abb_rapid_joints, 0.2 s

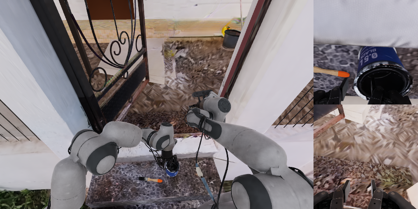R joints 18 -18 -21 -142 13 168 -25, 599 -342 393, 68 10 -72, 14 -99 0, 44. L joints -21 31 -28 -114 -4 126 -49, 312 -135 83, -39 -1 -92, 5 -100 0, 47. Camera -83 -32 1122, 70 -5 -71, -6 -100 0
T_ROB_R: MoveAbsJ [18.0,-17.8,-21.0,-142.2,12.5,168.0,-24.6], vmax, fine, tool0;
T_ROB_R: g_MoveTo 44.3;
T_ROB_L: MoveAbsJ [-21.0,31.1,-28.5,-113.5,-3.8,126.3,-48.8], vmax, fine, tool0;
T_ROB_L: g_MoveTo 47.3;

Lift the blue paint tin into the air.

T_ROB_R: MoveAbsJ [18.0,-17.8,-21.0,-142.2,12.5,168.0,-24.5], vmax, fine, tool0;
T_ROB_R: g_MoveTo 44.1;
T_ROB_L: MoveAbsJ [-21.3,31.1,-28.2,-114.1,-3.8,127.6,-49.0], vmax, fine, tool0;
T_ROB_L: g_MoveTo 47.5;
